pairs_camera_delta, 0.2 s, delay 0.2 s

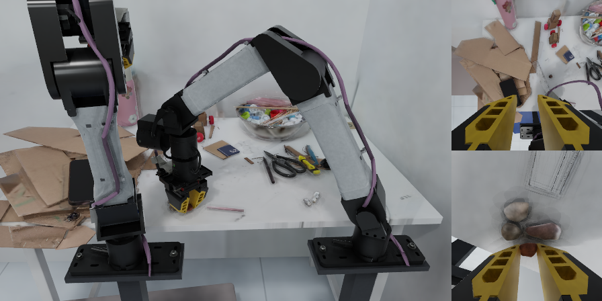R -88 128 792, 0 88 47, 75 -31 58, 22. L -242 -191 749, -2 54 84, 100 0 2, 30. Camera 509, 0 -88 -48

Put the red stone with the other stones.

R: position x=+0 y=+1 z=+0 rotation rx=+0.2 ry=+0.0 rz=+0.4 grip=-11 | L: position x=+0 y=+0 z=+0 rotation rx=+0.1 ry=+0.0 rz=+0.0 grip=-1
